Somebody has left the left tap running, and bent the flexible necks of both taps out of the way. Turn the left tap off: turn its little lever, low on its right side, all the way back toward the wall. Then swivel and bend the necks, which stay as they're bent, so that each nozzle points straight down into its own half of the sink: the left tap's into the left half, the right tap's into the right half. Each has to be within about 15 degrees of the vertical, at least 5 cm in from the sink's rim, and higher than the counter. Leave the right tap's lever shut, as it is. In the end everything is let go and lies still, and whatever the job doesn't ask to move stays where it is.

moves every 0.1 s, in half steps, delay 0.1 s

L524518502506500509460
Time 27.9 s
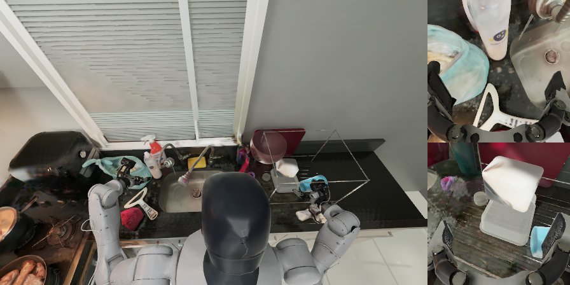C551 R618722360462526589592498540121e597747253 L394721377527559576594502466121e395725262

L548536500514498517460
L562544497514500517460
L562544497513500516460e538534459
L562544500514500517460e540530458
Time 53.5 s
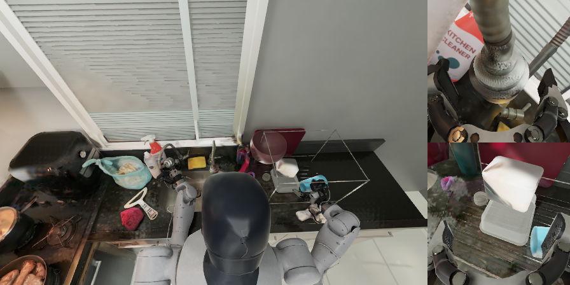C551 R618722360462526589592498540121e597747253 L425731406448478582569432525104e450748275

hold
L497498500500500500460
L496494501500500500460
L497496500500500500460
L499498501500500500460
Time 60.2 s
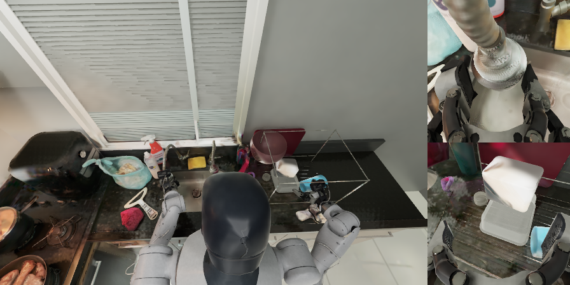C551 R618722360462526589592498540121e597747253 L428738377465547581593509535062e422744260

L506514494
L504514496
L504514496
L506514494
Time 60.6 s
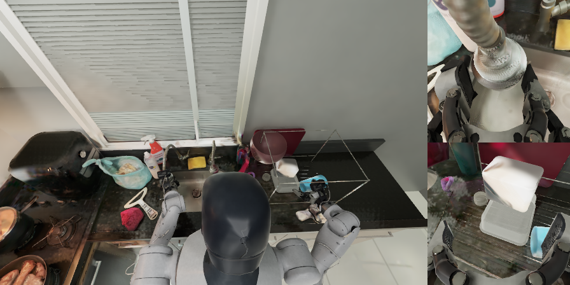C551 R618722360462526589592498540121e597747253 L428738377465547581593509535062e422744260

L506514494
L504514496
L504514496
L506514494
L506514494
L507514493496500499540
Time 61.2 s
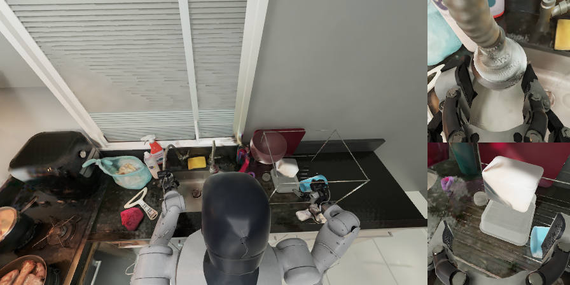C551 R618722360462526589592498540121e597747253 L428738377465547581593509535062e422744259

L507514490496500499540
L514512469511502506538
L517508449527502513519
L516522456514502509506
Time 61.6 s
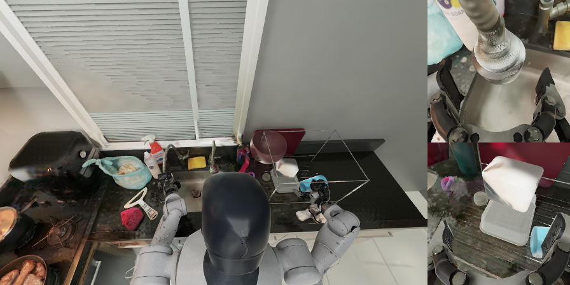C551 R618722360462526589592498540121e597747253 L430738372463536586593509536103e423743252

L514522460510500507500e527492428
L513508462518500507500e537490424
L517520458513502504500
L510516468510500504500
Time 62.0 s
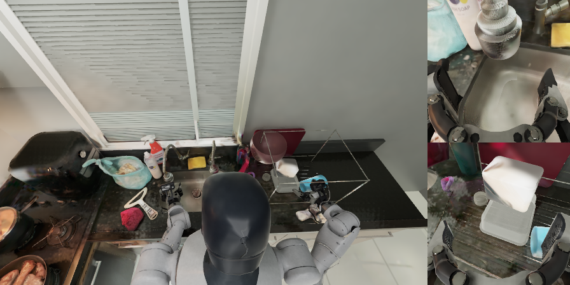C551 R618722360462526589592498540121e597747253 L433740365462525589592510537104e427741237

L510510476508500503500e530490456
L509510480506500503500e538492459
L503510480506498503500
L503508483506500503500
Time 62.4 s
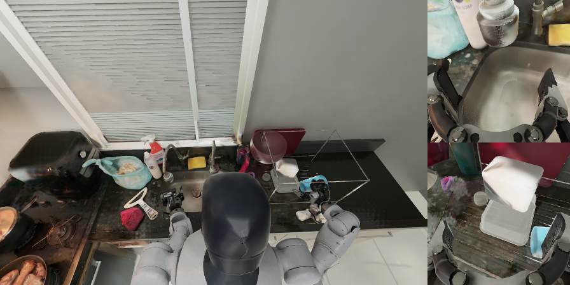C551 R618722360462526589592498540121e597747253 L434741361461517591592510538104e431739229

L504510484504500501500
L504508484503500503500e531492472
L507508484504500504500e538492470
L501508487
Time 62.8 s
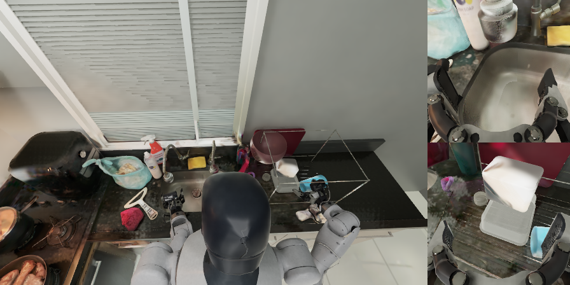C551 R618722360462526589592498540121e597747253 L435741358461512591592511538104e433737225

L500508494
hold
hold
hold
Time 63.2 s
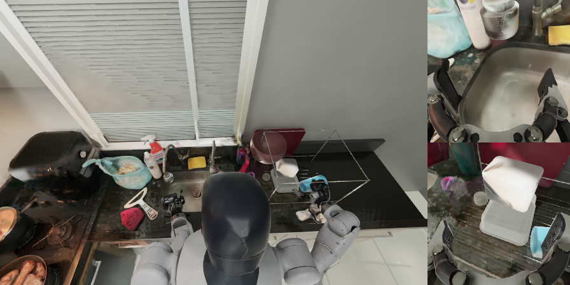C551 R618722360462526589592498540121e597747253 L435742358461512591592511538104e435737224

hold
hold
hold
hold
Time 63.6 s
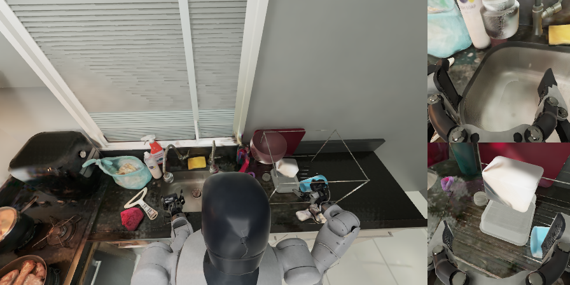C551 R618722360462526589592498540121e597747253 L435742358461512591592511538104e435737224

hold
hold
hold
hold
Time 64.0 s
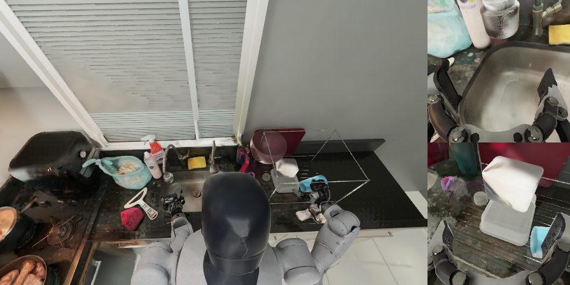C551 R618722360462526589592498540121e597747253 L435742358461512591592511538104e435737224

hold
hold
hold
hold
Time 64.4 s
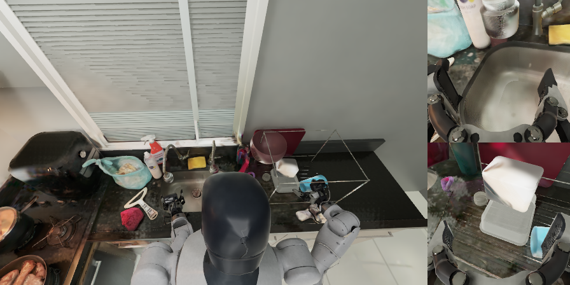C551 R618722360462526589592498540121e597747253 L435742358461512591592511538104e435737224

done
